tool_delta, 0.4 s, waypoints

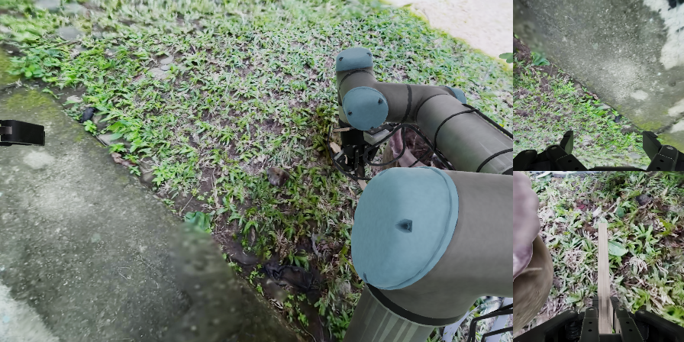R 279 814 438, 21 90 -38, -88 1 -47, 17. L -363 465 306, -1 88 47, -100 -1 0, 87. Camera 884, 2 88 48, 100 -2 0

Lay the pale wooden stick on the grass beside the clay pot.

R530532548503500490483
